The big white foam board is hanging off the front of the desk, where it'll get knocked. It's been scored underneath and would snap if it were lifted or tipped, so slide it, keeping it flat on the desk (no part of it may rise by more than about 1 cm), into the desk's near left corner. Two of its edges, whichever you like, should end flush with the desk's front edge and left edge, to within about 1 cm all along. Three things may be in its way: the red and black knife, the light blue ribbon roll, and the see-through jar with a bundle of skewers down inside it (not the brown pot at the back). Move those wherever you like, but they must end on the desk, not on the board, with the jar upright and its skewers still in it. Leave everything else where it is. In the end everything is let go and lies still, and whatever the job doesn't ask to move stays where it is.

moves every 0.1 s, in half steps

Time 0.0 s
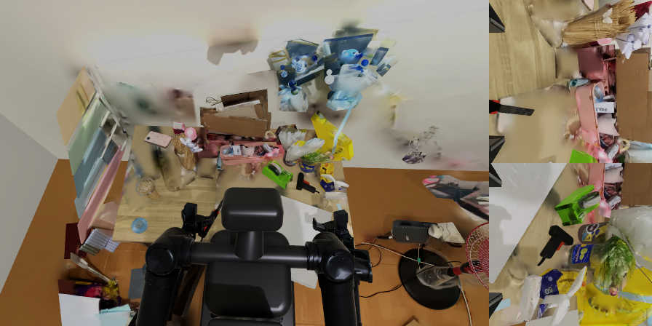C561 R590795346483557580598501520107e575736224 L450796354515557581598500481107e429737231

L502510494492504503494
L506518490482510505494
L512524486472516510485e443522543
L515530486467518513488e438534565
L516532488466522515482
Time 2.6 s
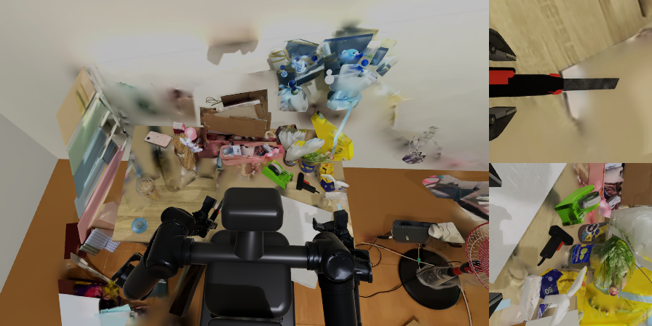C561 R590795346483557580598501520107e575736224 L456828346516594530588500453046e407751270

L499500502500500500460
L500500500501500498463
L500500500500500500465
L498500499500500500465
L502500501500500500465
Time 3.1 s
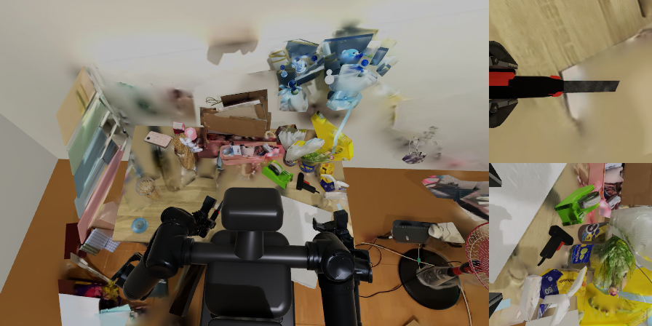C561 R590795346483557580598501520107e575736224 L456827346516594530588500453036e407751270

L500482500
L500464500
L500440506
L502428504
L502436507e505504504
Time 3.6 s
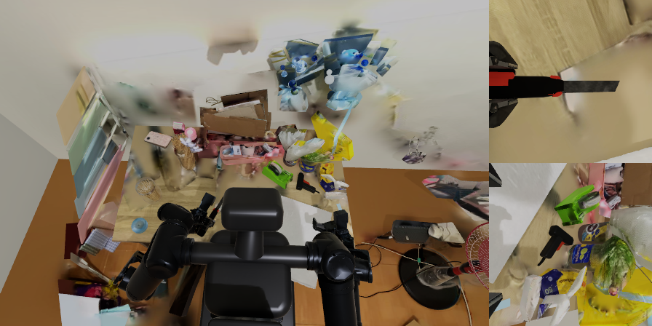C561 R590795346483557580598501520107e575736224 L456816345516594529588499452036e409752270

L501450508e499502507
L493474508
L499490507
hold
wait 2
L513498522503512500490
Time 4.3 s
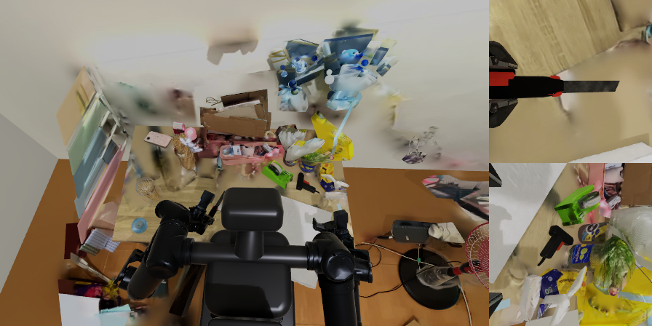C561 R590795346483557580598501520107e575736224 L457812346517594529587500451036e408752274

L525498541500524500490
L536496571502538501490
L545494591503548500490e445456665
L546492602503552503490e452436679
L541494602503554505490
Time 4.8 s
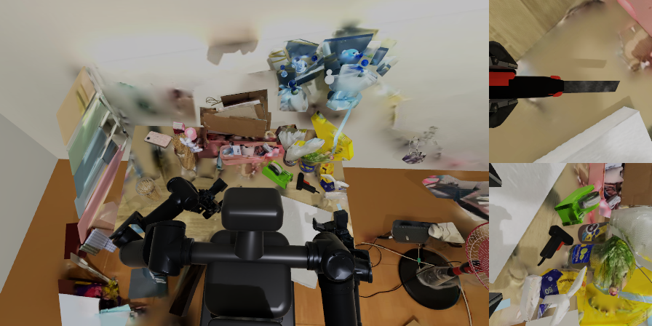C561 R590795346483557580598501520107e575736224 L468811363528594520563498423036e400744305

L546492605505554504490
L545492601505552504490
L545492601503552503490
L546492599503552503490
L545494601505552504490
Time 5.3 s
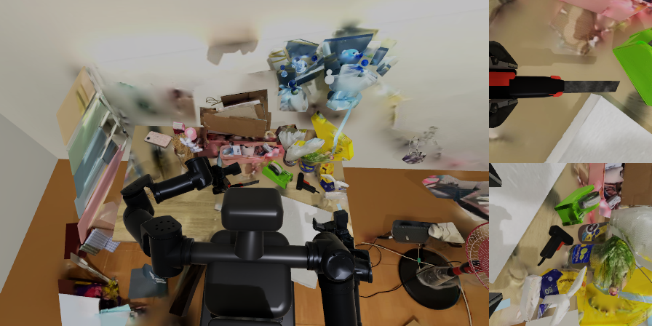C561 R590795346483557580598501520107e575736224 L481810387535594506520499402036e407730334

L546494599503552503490
L537506586503542503490
L527516575503534503490
L514544542500520503490
L503564521502508501490
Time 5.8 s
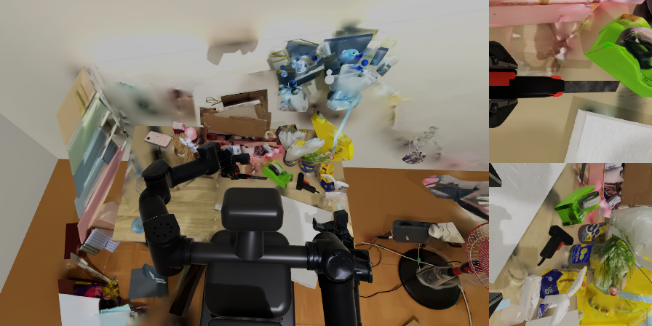C561 R590795346483557580598501520107e575736224 L490815404535594497489501401036e422726347

L497568503
L497562495
L498546496
L498536496
L498520499499500502523
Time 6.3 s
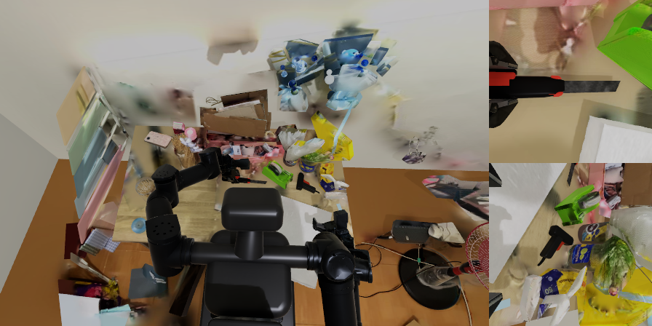C561 R590795346483557580598501520107e575736224 L490827404534594497489501401036e428731346

L498508499499500502523
L498502499500500500520
L498500499500500500506
hold
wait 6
L500472500
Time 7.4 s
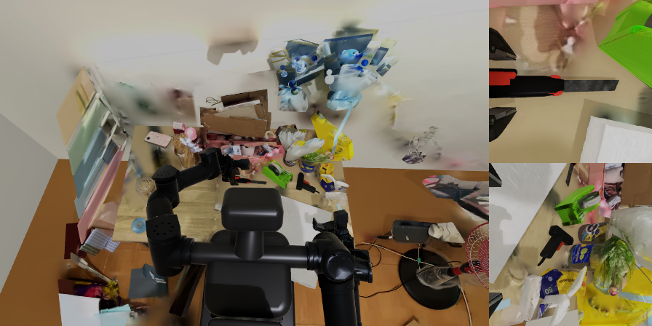C561 R590795346483557580598501520107e575736224 L489826403534594496489500401057e427731346

L500444500
L492418501504494498500
L481410497505486497500
L451428480508470494511
L429446469512458492511
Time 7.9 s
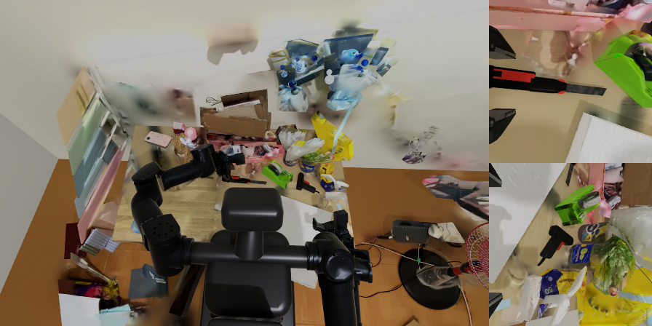C561 R590795346483557580598501520107e575736224 L482809401536593507506505400063e412725341

L414462456509454492516
L418464451511452491511
L415464454511452491515e419508402
L413464453511452491510e428504397
L412466455511450491514
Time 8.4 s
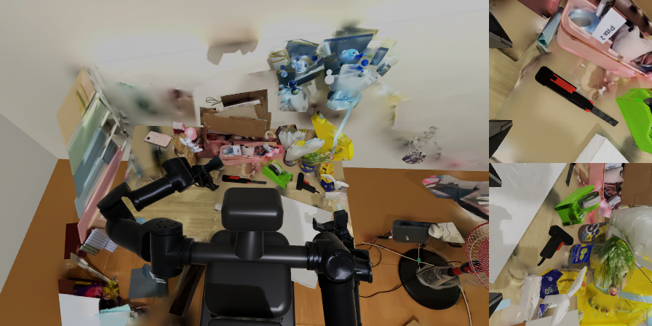C561 R590795346483557580598501520107e575736224 L460799391534588532549513414084e390724319

L411466453511450491510
L409470458509450492513
L408474459509452492509
L406480465511452494510
L404488466510450495506
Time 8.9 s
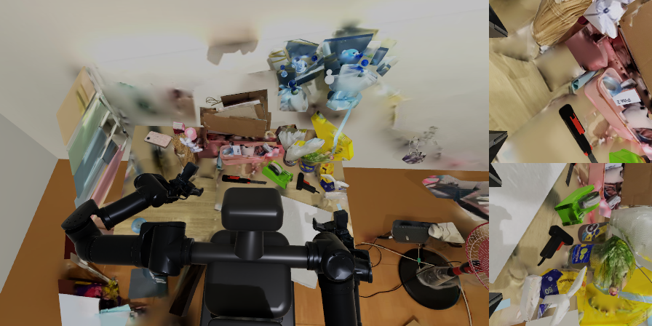C561 R590795346483557580598501520107e575736224 L437791383521581555583515446101e376709300

L406496468507452495506
L409500470507452495500
L408506475507452495500
L408512475507452492500
L407512479508450494500
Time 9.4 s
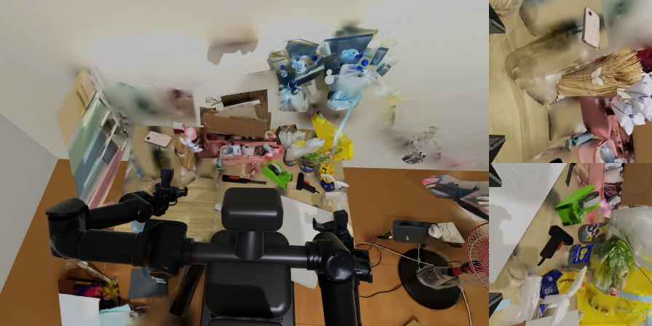C561 R590795346483557580598501520107e575736224 L415789379499574567599511490106e373689297

L405510481508450494500
L408508483508450494500e500486506
L407508485510450495500
L411508486508452494500
L411510483509452492500
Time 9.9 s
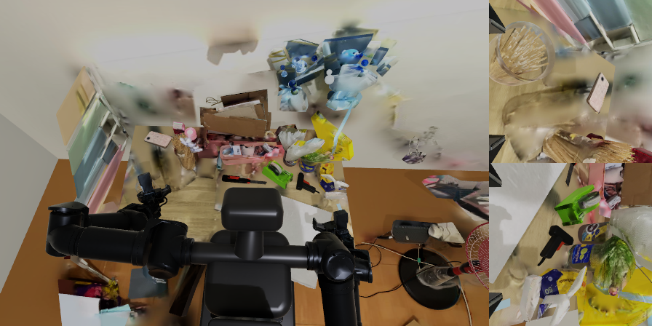C561 R590795346483557580598501520107e575736224 L391790376472569567594503535106e373687297

L430504489510462495500
L450506490505472497500
L473502497503484497500
L490500499
hold
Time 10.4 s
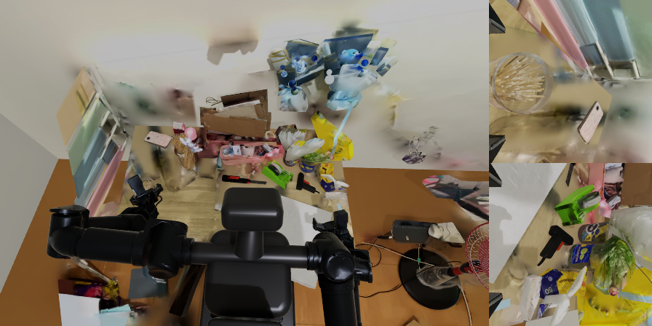C561 R590795346483557580598501520107e575736224 L383791374463567564587500550106e373690296

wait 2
L487512521
L477524538
L472532547
L473536548
L478530540
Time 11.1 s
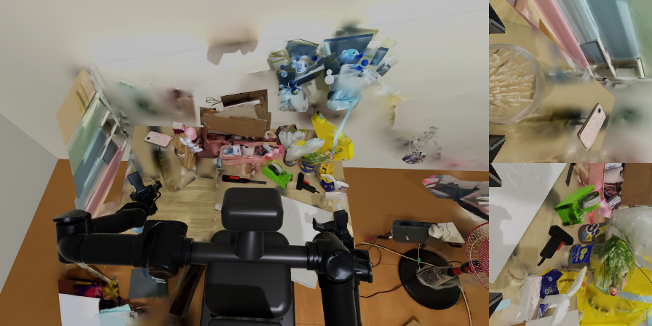C561 R590795346483557580598501520107e575736224 L378799383463568564587500550106e373699295

L484520531
L491508516502500501460
L496500507502500501460
L499498504500500500460
L499500502500500500460
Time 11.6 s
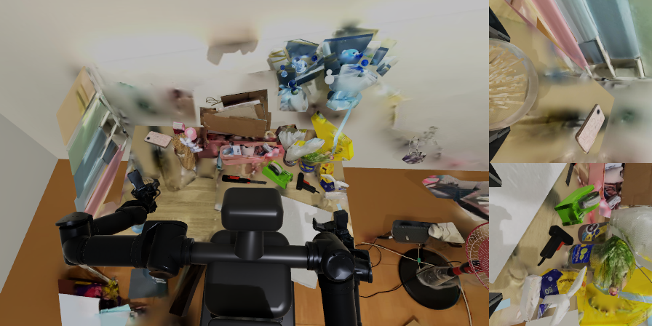C561 R590795346483557580598501520107e575736224 L377801385463567564587500550092e374703294

L499500502500500500460
L499500502500500500460
L499486502
L499472502
L500464503
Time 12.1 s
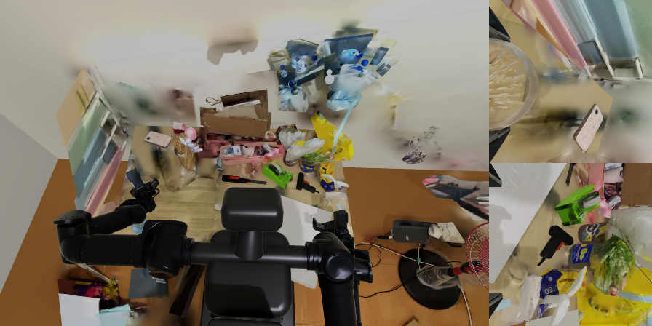C561 R590795346483557580598501520107e575736224 L376797385463567564587500550092e373701295

L502466501
L502480501
L500492500
hold
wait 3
L496500529
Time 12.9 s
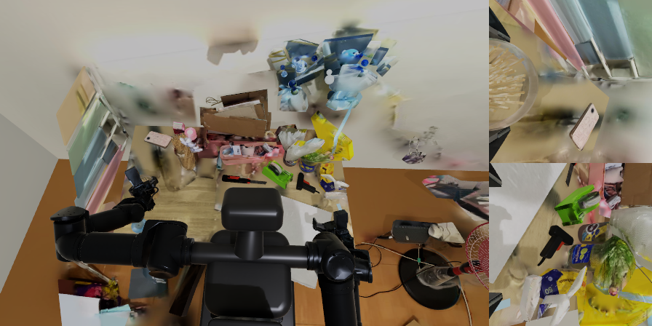C561 R590795346483557580598501520107e575736224 L376795386463568564587501550092e373698296

L492500557500502500490
L486490589504504501490
L483486605506506500490
L483488610504504498490
L482486612506502500490
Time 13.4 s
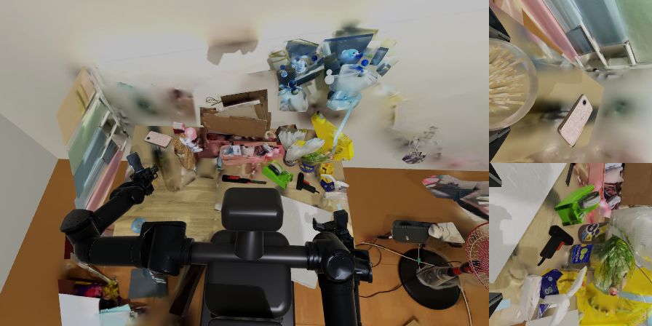C561 R590795346483557580598501520107e575736224 L373796406466568565589502545092e378713299

L484484612506502500490
L486486610504504498490
L486486610
L486486610504504498490
L491500588
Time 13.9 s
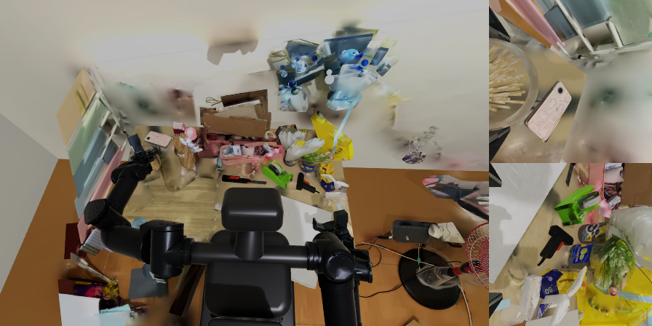C561 R590795346483557580598501520107e575736224 L370796431469567567591500541092e388725316

L490514566
L496526531
L501526511
L500514503500500500515
L500504503500502500515
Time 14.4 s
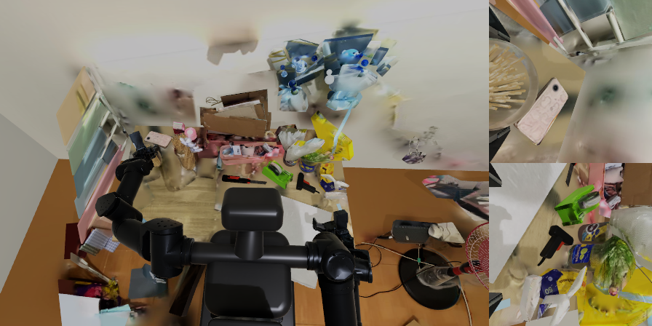C561 R590795346483557580598501520107e575736224 L369800437470567568591500541096e395728324

L502496504500502500513
L500500500499500502505
Le506508500
hold
L503504500
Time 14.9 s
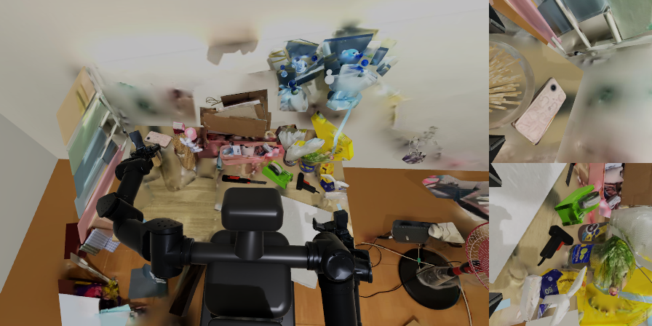C561 R590795346483557580598501520107e575736224 L369800438470567568591500541106e395728324

hold
hold
hold
hold
hold
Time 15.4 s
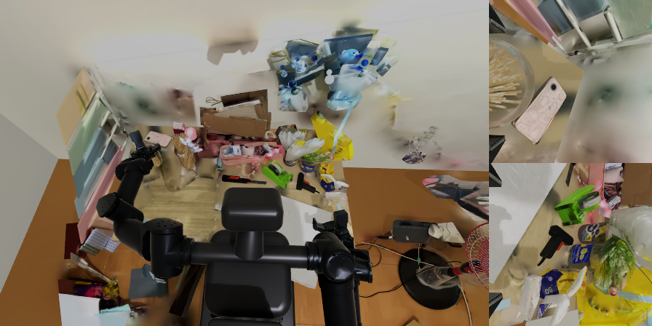C561 R590795346483557580598501520107e575736224 L369800438470567568591500541106e395728323

hold
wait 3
L510480480
L519460461
L520452435500504500500
L523454419497508500500
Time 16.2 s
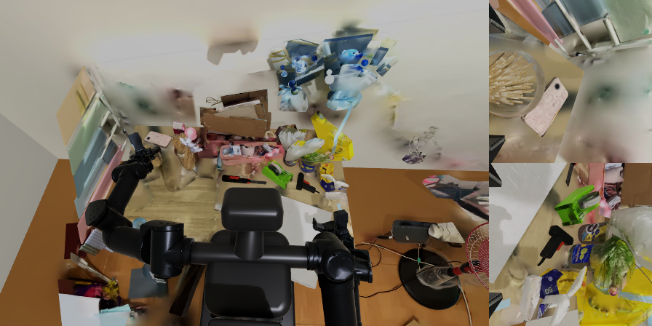C561 R590795346483557580598501520107e575736224 L373792429471567568592500540106e387724313

L510490394492518501500
L499522380486526501500
L489544365482528503500
L491544365483528501500
L488546362480528501500
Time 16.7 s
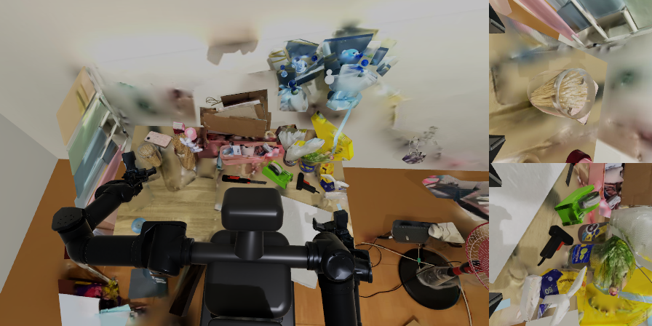C561 R590795346483557580598501520107e575736224 L373796400487574566598501518106e374703298

L489550358479530503500
L487548358479530503500
L488548356480528501500
L487546361480528501495e506448521
L488546359480528501495e506466521
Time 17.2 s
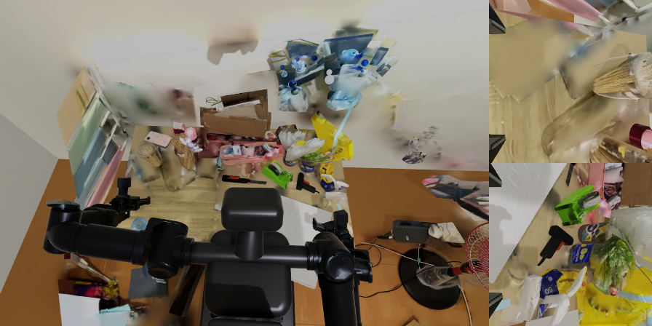C561 R590795346483557580598501520107e575736224 L371806368503582557600502491104e373684299

L487544361480528501495
L487544361482526500500
L486532392486520501500
L489524419489514501500
L495510461494508500500
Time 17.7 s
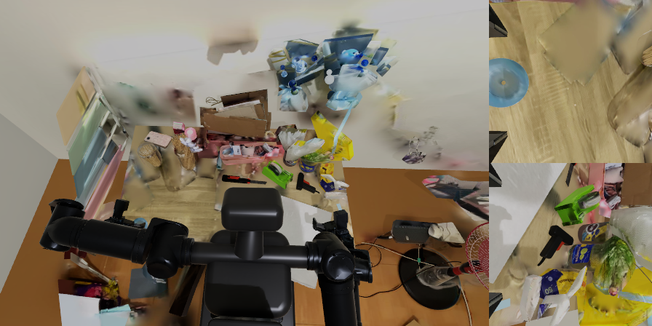C561 R590795346483557580598501520107e575736224 L369814342513588545596500472100e373684299

L495504485
hold
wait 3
L500520503
L500542506
L502554507
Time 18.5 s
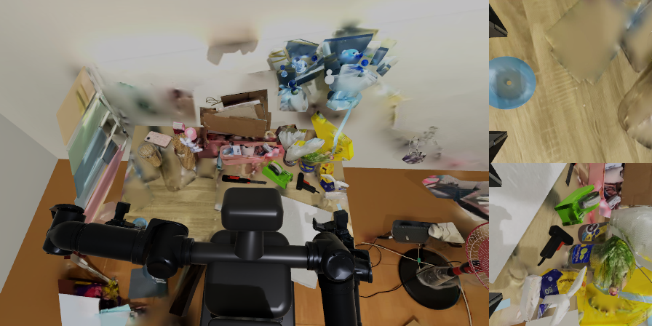C561 R590795346483557580598501520107e575736224 L368819341513589544596500471100e373689297

L499554510
L501544511
L501530511
L501514508503498500460
L500504506502498501460
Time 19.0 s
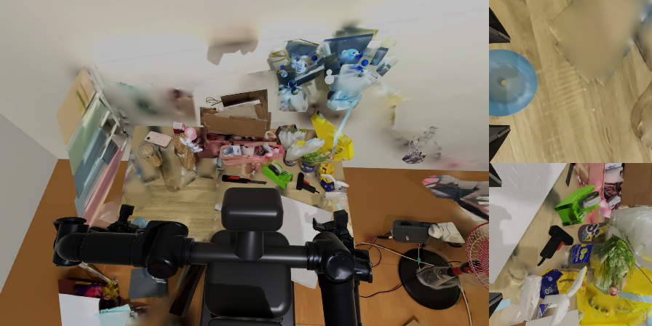C561 R590795346483557580598501520107e575736224 L368828342513589545596500472083e373699292

L500498506502500501460
L502500504500500500460
L502500501500500500460
L502500501500500500460
L502500501500500500460
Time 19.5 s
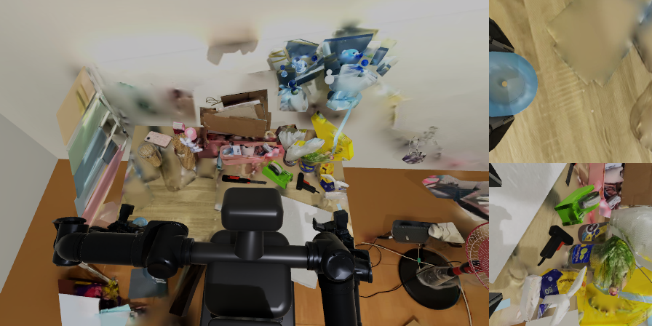C561 R590795346483557580598501520107e575736224 L368828343513588545596500472072e373698292

L502486501
L500472500
L498466499
L498470496
L500484494
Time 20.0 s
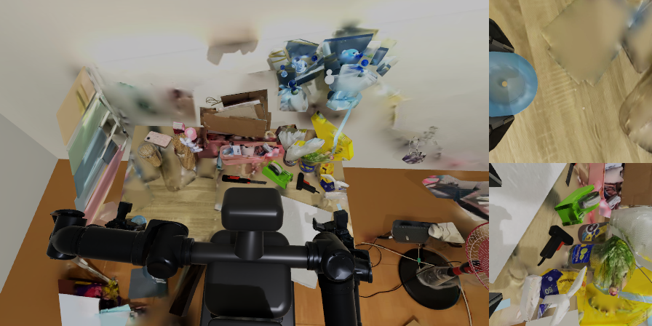C561 R590795346483557580598501520107e575736224 L369821343513588545596500472072e373692295

L498496496
hold
hold
hold
L524500515500502500490
L548500534500506500490
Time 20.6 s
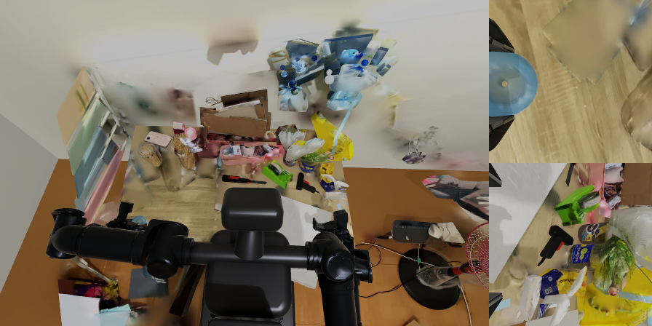C561 R590795346483557580598501520107e575736224 L371822344513589544596501471072e373692296

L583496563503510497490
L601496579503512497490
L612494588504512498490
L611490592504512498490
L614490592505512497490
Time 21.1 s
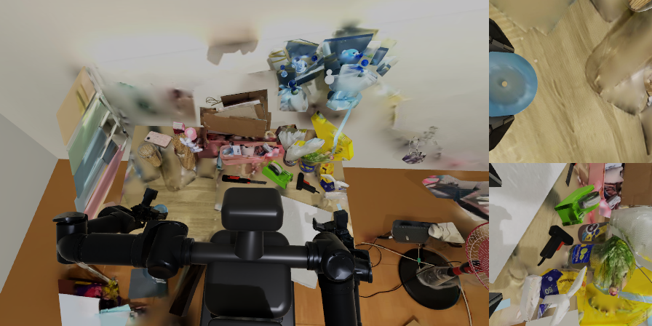C561 R590795346483557580598501520107e575736224 L396823360517590541592500460071e374701294

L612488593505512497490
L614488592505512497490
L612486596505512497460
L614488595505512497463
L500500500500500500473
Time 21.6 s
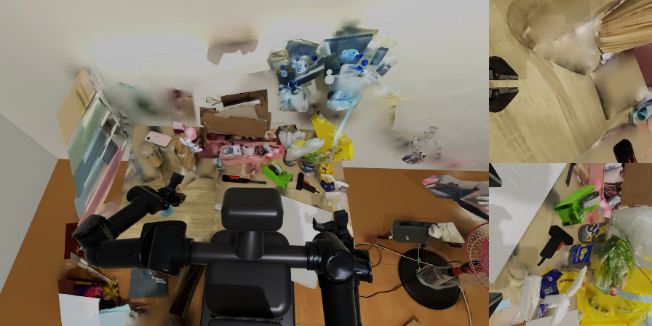C561 R590795346483557580598501520107e575736224 L420822378523588541588500452005e381722296

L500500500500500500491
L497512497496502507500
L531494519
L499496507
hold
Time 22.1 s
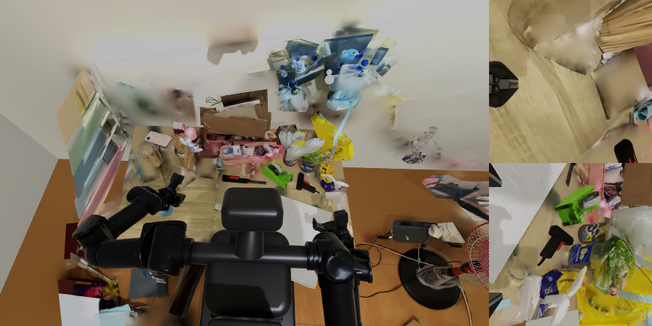C561 R590795346483557580598501520107e575736224 L420822378521589540587501451000e380721296

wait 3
L485480490500500500533
L472462481500500500533
L453464472500502500540
L445474462500502500535
L437486453499500502540
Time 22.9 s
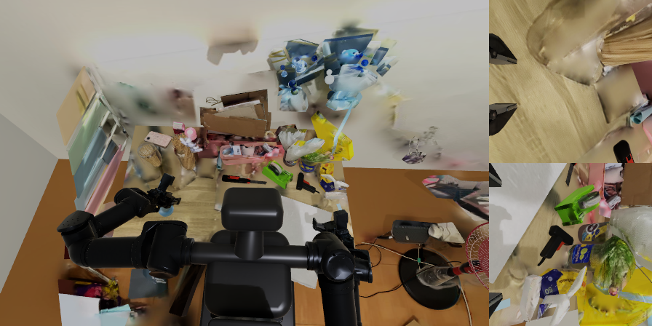C561 R590795346483557580598501520107e575736224 L411814373522588542587501451054e375707295

L436492449497502500534
L440498450497502500538
L440502453499500502526
L467504468497500500514
L486506482
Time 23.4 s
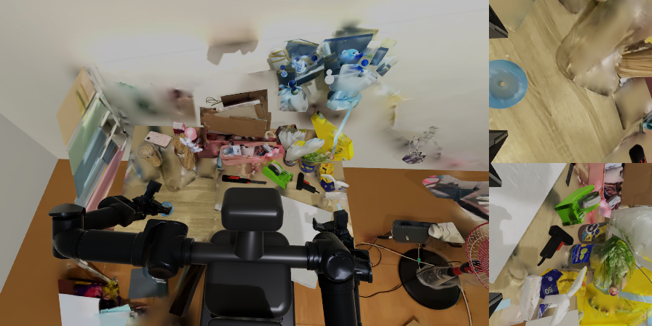C561 R590795346483557580598501520107e575736224 L399813365523588541587500451099e373693297

L500502494
hold
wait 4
L498522499
L493544499
L496556502
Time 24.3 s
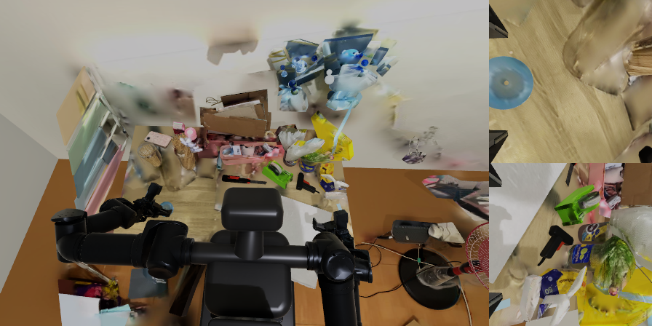C561 R590795346483557580598501520107e575736224 L399819363523589540587500450099e373699295

L498556509
L501544511
L501532511
L501514508502498501460
L502504504502500501460
